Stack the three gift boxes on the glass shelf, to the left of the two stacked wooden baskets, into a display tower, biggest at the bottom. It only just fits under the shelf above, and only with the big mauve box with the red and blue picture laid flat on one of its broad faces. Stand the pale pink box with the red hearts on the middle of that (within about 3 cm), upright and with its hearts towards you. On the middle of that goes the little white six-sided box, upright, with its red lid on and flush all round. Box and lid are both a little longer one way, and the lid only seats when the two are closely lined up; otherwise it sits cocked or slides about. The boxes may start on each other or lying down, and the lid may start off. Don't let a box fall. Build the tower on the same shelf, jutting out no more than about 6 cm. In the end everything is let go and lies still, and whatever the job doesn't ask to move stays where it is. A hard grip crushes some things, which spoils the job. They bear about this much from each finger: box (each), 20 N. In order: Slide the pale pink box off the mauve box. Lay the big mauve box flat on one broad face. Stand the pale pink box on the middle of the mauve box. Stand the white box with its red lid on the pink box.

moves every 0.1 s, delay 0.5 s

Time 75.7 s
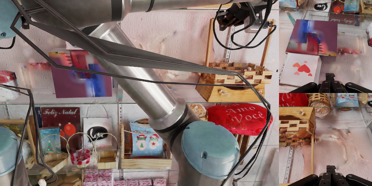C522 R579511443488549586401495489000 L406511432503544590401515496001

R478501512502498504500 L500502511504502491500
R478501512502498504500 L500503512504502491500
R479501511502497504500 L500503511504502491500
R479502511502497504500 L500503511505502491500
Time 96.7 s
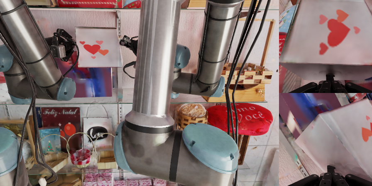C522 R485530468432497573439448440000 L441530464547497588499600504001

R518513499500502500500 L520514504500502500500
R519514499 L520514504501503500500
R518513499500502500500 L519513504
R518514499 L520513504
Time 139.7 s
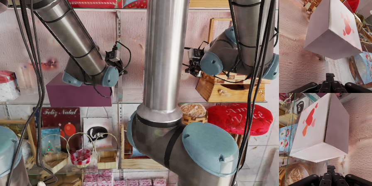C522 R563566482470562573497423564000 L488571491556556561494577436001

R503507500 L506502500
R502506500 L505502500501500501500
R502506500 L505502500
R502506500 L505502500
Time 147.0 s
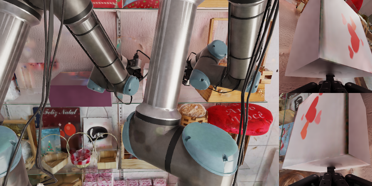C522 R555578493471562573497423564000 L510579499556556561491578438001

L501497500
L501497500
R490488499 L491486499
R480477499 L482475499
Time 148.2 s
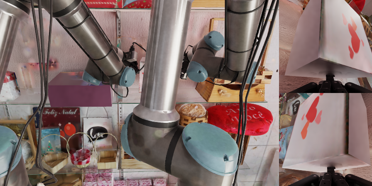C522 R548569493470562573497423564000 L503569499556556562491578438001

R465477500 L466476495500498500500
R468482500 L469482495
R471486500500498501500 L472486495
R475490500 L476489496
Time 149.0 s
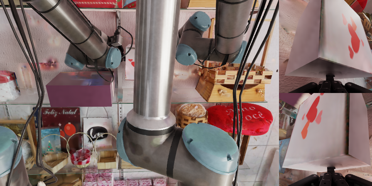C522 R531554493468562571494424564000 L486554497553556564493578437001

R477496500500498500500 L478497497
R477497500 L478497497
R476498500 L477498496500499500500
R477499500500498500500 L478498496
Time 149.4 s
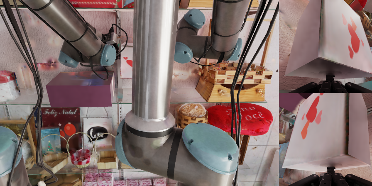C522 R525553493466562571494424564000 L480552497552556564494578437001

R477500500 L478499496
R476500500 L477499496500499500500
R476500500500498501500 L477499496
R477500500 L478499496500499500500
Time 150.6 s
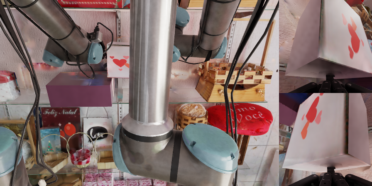C522 R509552493463562569492424564000 L464551495549557566496578437001

R477500500 L478500496
R477500500 L477500496500498500500
R476500500500498501500 L477499496
R477500500 L478499497
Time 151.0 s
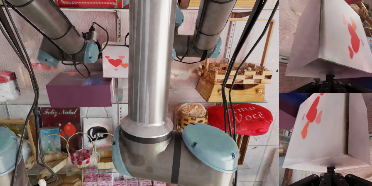C522 R504552493463562569491424564000 L458551495548557567496577437001

R477500500 L478499497
R476500500500498500500 L477499497
R476500500 L477499497500499500500
R477500500 L478499496
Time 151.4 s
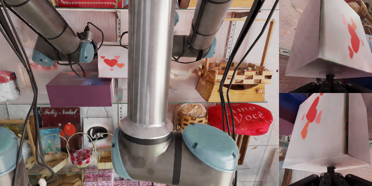C522 R498552493461562568491424564000 L453552494547557567497577437001

R477500501 L478499496
R476500501500498500500 L477499496500499500500
R476500500 L477499496
R477500500 L478500497
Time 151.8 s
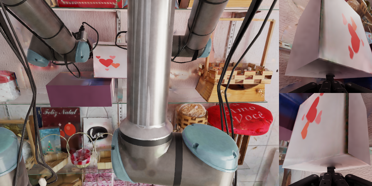C522 R493552493460562567490424564000 L447551494547557568497577437001

R477500500 L478500497500499500500
R477500500 L478500497
R476500500501499501500 L477499497
R477500500 L478499497
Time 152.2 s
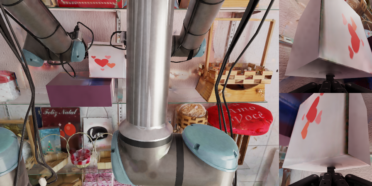C522 R487552493460562567489424564000 L442551493546557568498577437001

R477500500 L478499497500499500500
R477500500500498500500 L478498497
R476500500 L477498498
R477500500 L478498498
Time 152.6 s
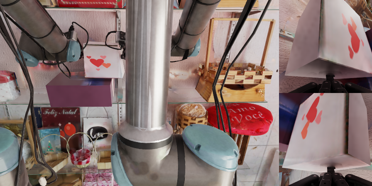C522 R482552493459562567489424564000 L437551493545557569499577437001

R477500500 L478498498
R476500500 L478498498500499500500
R476500500 L477499498
R477500500 L478499498
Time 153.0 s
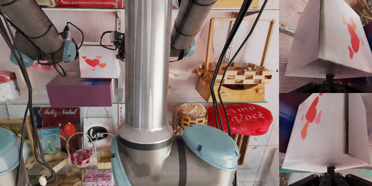C522 R476552493458562567488424564000 L431552492544557569499577436001

R478500500 L479499498
R479500499 L480499499
R481500499 L482499499
R482500499 L483499499
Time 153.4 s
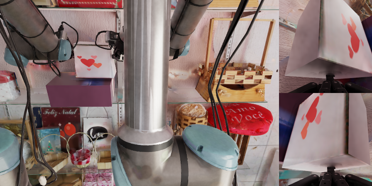C522 R471552493458562566488424564000 L426551492544557569500577436001

R484500499 L485499499
R486500500 L487500499
R487501500 L488501499
R489502500 L490502499
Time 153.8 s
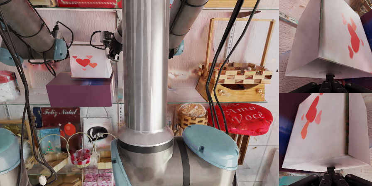C522 R466552493458562566488424564000 L420551491543558569500577436001

R489502500 L491502499
R490503500 L492502499
R491503500 L492502499
R492503500 L493502499
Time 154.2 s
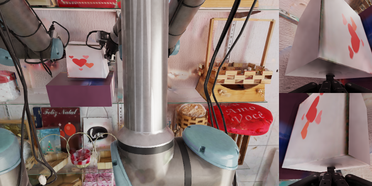C522 R462552493458562566488424564000 L417551491543558569500577436001

R493502499 L494502499
R493502499 L494502499
R494502499 L495502499
R494502500 L495501500
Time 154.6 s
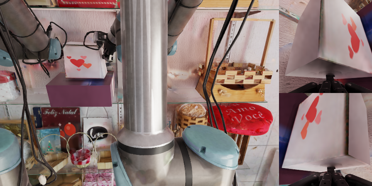C522 R460553493458562566488424564000 L414552491543558569500577436001

R495501500 L496501500
R495501500 L496501500
R496501500 L497501499
R496501500 L497501499
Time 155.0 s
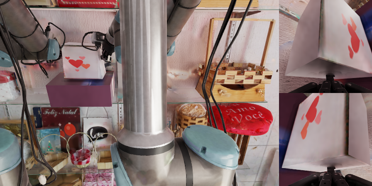C522 R458553493458562566488424564000 L413553491543558569500577436001

R496501500 L497501499
R496501500 L497501499
R497501500 L498501499
R497502500 L498501500
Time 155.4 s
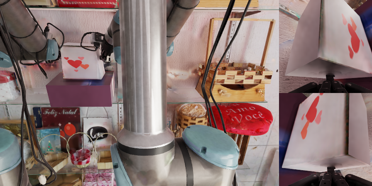C522 R457554493458562566488424564000 L412553491543558569500577436001

R498503500 L499502500
R499503500 L500502500
R499503500 L500502500
R499503500
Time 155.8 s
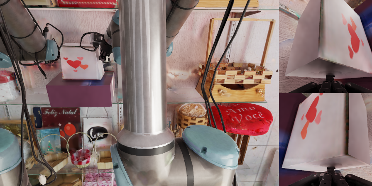C522 R456554493458562566488424564000 L411553491543558569500577436001

R499502499
R500502499
hold
hold
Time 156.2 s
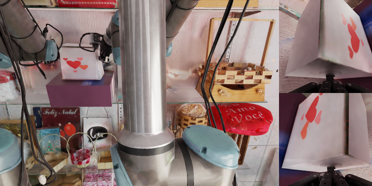C522 R456555493458562566488424564000 L410554491543558569500577436001

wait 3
R502501499 L499500499
R504501499 L497500499
R508501497 L491500498
R513501495 L485500497
R518501493 L480500497500499500500
R517501494 L482501497
R514501490501500501500 L481502495498497497500
R510501485 L481503493497496495500
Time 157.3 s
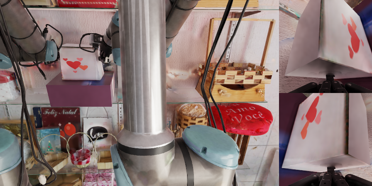C522 R456555493458562566488424564000 L410554491544557569500577436001

R507501481502501501500 L479504492496495493500
R505501479 L479505491495494493500
R504501478503501500500 L478506490494493492500
R503501477503501500500 L478506489494493491500
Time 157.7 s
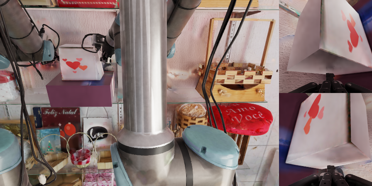C522 R459555491457562566487424564000 L406554490543557569500577436001

R502501476503501500500 L478507488494492491500
R502501476503501500500 L479507488494492491500
R500502476503501501500 L479507487494492491500
R499502476503501500500 L478507487493492490500
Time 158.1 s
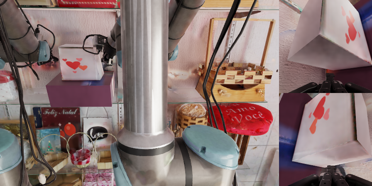C522 R460556487457561567488423563000 L402555489544557569507575434001

R497503476503501500500 L478507487493492490500
R496503477503501500500 L478507488493492490500
R493503479503501500500 L478508488493491490500
R490503481503501500500 L478508488493491489500
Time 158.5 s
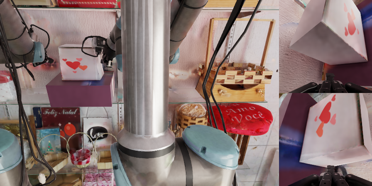C522 R461556481457559569489421561000 L396557486544557569518570431001

R487504482503501500500 L478508487493491489500
R486504483503501500500 L479507487493491489500
R484504486504501500500 L479507487493491489500
R482506489504501500500 L479507487493490489500
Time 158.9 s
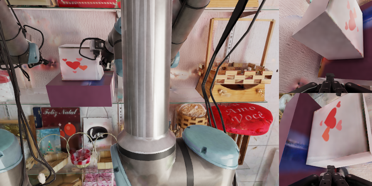C522 R460556476458557570489420559000 L392558483544558569527565429001

R480506491504501500500 L479507487492490489500
R480506493503501500500 L479507488492490489500
R479506494503501500500 L479508488492490488500
R479505495503501500500 L479508488492490488500
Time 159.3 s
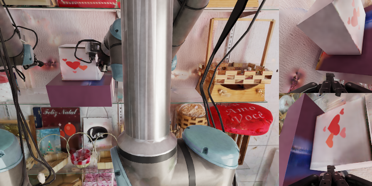C522 R456557472458555572490418557000 L387559481544557569538558428001

R478504497504501500500 L478507488492490488500
R478504497504501500500 L479507488493490488500
R478504497504501500500 L479506488492490488500
R478504497504501500500 L478506488492490488500
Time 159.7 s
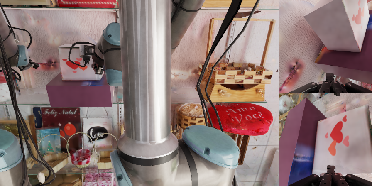C522 R451558469459553574490417554000 L382561478543558569549549428001

R478504498504501500500 L478506487492490488500
R479503498503501500500 L480505488493490489500
R479503498503501500500 L480505488493490489500
R479503498503501500500 L480505488493490488500
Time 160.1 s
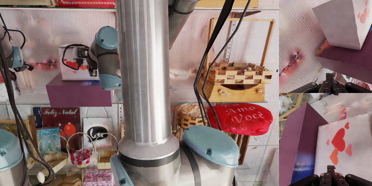C522 R446559468459551576491415552000 L377563475544558569559539430001

R478503498504501500500 L479506488492490488500
R480502498504501500500 L480506489493490488500
R479502498504501500500 L480505489492490488500
R479502498504501500500 L480505488492490488500
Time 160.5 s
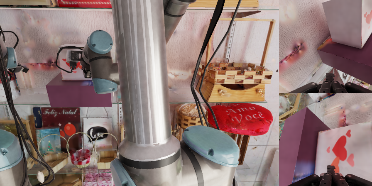C522 R440560468459549577491414549000 L372564472544558569568529433001

R478502498504501500500 L480505488492490488500
R480502498504501500500 L481505488493490488500
R479502498504501500500 L480505488492490488500
R479502498504502499500 L480506488492489488500
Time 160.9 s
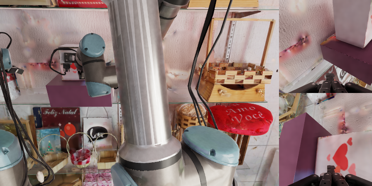C522 R435561467460546579491412547000 L368565470544558569576518437001

R478502498504502499500 L479506487492489487500
R481502498503501499500 L482505489493490489500
R481502498503501500500 L482505488493490489500
R480502498503501500500 L482505488493490489500
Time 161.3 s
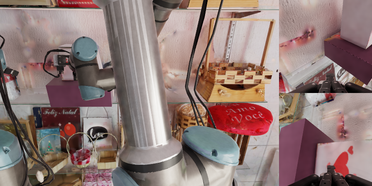C522 R430561466460543581492411544000 L363567467544558569582506443001

R479502498504501500500 L481505487492490488500
R481502499503501500500 L483504489493491489500
R481502499504501500500 L482505488493491488500
R480502499504501500500 L482505488493490488500
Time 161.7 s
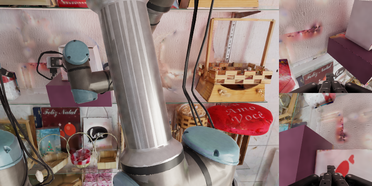C522 R424561465461541583491409541000 L359568464544558569587494451001

R479502498504501500500 L480505487492490488500
R482502498503501500500 L483504488493491489500
R481502499503501500500 L482505488493490489500
R481502499503502499500 L481505488492490488500
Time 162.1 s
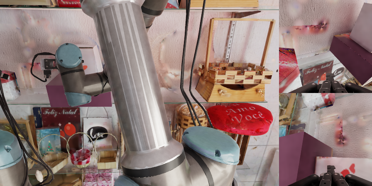C522 R419562465462539584492408539000 L355569461544558569589483458001

R479503499504502499500 L480505488492490488500
R481503499504502499500 L482505489493491489500
R481504499504501500500 L482505489493491489500
R480504500504501500500 L481505490493490489500
